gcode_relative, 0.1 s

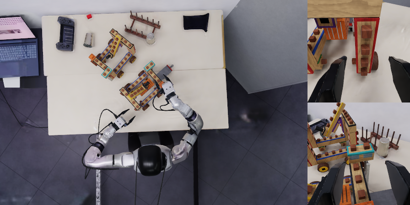R 424 -75 276, 86 44 -27, 45 -89 0, 50. L 247 114 138, 57 -77 -27, -80 -59 0, 50. Camera 240 -24 1505, 5 -1 -100, -9 -100 0

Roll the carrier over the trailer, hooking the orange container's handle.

M2
